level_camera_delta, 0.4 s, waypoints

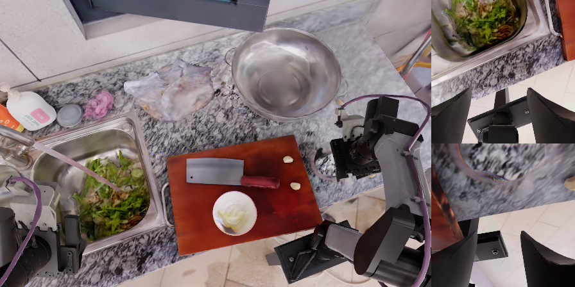R 358 768 234, 3 100 10, 99 -4 13, 50. L -285 587 49, 4 82 58, 100 1 -8, 64. Camera 859, 0 92 39, 100 0 0

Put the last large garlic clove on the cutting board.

R572498517508575501500 L500500500500500500500
